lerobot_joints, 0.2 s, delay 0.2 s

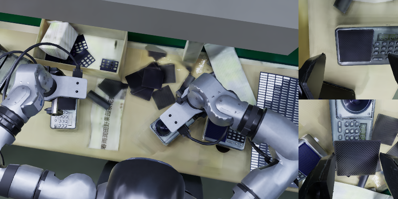R joints -92 -54 77 -19 11 21 76, 242 -60 86, -6 9 -99, 65 76 3, 54. L joints -87 101 -88 -17 -22 27 -68, 222 259 69, 0 -12 -99, -99 -13 2, 79. Camera 94 12 935, 18 3 -98, 16 -99 0
{"right_j1.pos": -91.8, "right_j2.pos": -54.3, "right_j3.pos": 76.8, "right_j4.pos": -18.9, "right_j5.pos": 10.9, "right_j6.pos": 21.3, "right_j7.pos": 76.1, "right_grip.pos": 67, "left_j1.pos": -87.4, "left_j2.pos": 101.4, "left_j3.pos": -88.1, "left_j4.pos": -17.3, "left_j5.pos": -22.5, "left_j6.pos": 27.0, "left_j7.pos": -68.1, "left_grip.pos": 99}

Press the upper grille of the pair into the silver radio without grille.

{"right_j1.pos": -100.8, "right_j2.pos": -38.4, "right_j3.pos": 87.4, "right_j4.pos": -29.6, "right_j5.pos": 25.0, "right_j6.pos": 46.0, "right_j7.pos": 58.1, "right_grip.pos": 54, "left_j1.pos": -87.4, "left_j2.pos": 101.4, "left_j3.pos": -88.1, "left_j4.pos": -17.3, "left_j5.pos": -22.5, "left_j6.pos": 27.0, "left_j7.pos": -68.1, "left_grip.pos": 100}
